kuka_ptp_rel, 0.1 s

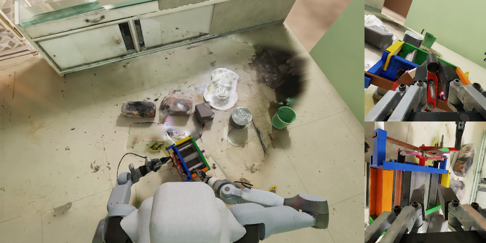R joints -45 20 -54 127 -45 -25 -7, 274 -83 246, 53 53 -66, 50 43 75, 19. L joints 74 -66 -21 -67 -37 -11 69, 359 88 204, 46 -89 0, -79 -41 45, 16. Camera 46 15 1509, 41 -2 -91, 0 -100 2

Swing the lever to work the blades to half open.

R: GRIP(19.5)
L: PTP_REL {A1 -0.36, A2 -0.01, A3 0.09, A4 0.46, A5 -0.45, A6 1.12, A7 0.15}
L: GRIP(0.0)
